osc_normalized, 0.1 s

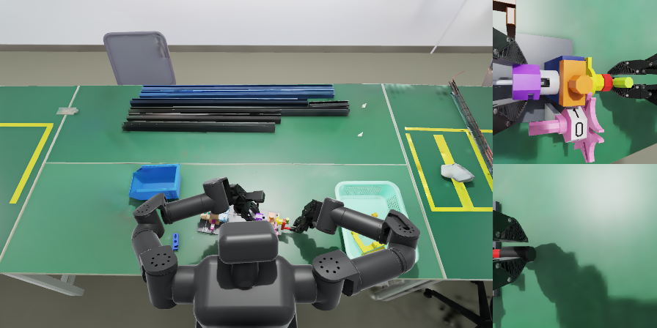R 333 -232 49, 2 30 -95, -99 15 2, 20. L 365 -43 101, -12 -47 -87, -99 16 5, 43. Camera -161 -12 1384, 54 1 -84, 1 -100 -1

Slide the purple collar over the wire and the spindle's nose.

[0.000, 0.000, 0.000, 0.000, 0.000, 0.000, 1.00, -0.001, -0.007, -0.002, 0.000, 0.000, 0.000, 1.00]
